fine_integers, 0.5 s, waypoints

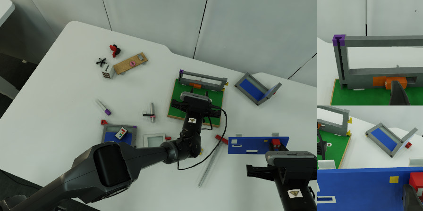R 357 -254 210, 86 10 -50, 25 -94 24, 16. L 518 -35 88, 96 2 -27, 3 -100 4, 43. Camera 164 -1 733, 38 13 -92, 31 -95 0
35725,-25373,21021,26007,5182,15220,1574,51765,-3516,8831,24909,790,18898,4292

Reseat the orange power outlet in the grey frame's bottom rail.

35736,-25377,20990,26001,5180,15227,0,54245,-2917,4932,25246,665,19341,4389
